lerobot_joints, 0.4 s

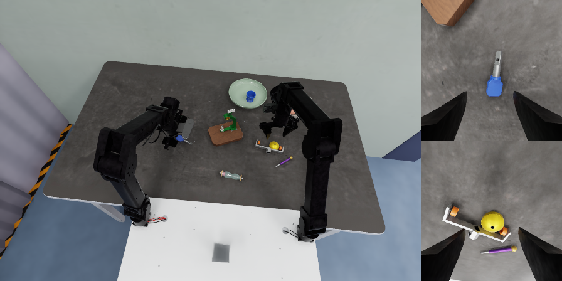R joints 16 126 111 -82 0 -4, 382 -207 61, -18 -3 -98, 30 -95 -3, 74. L joints -11 92 61 -37 6 94, 351 215 62, 29 -17 -94, -91 26 -33, 61. Camera -181 40 911, 52 3 -86, 9 -100 1
{"right_j1.pos": 15.5, "right_j2.pos": 125.7, "right_j3.pos": 110.6, "right_j4.pos": -82.2, "right_j5.pos": -0.2, "right_j6.pos": -3.5, "right_grip.pos": 85, "left_j1.pos": -10.8, "left_j2.pos": 92.0, "left_j3.pos": 61.4, "left_j4.pos": -37.3, "left_j5.pos": 6.1, "left_j6.pos": 94.1, "left_grip.pos": 70}

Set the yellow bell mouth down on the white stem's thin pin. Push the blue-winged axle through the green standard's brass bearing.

{"right_j1.pos": 16.0, "right_j2.pos": 128.3, "right_j3.pos": 113.8, "right_j4.pos": -87.3, "right_j5.pos": 1.0, "right_j6.pos": -2.0, "right_grip.pos": 85, "left_j1.pos": -14.8, "left_j2.pos": 91.8, "left_j3.pos": 62.0, "left_j4.pos": -39.0, "left_j5.pos": -4.3, "left_j6.pos": 97.1, "left_grip.pos": 71}
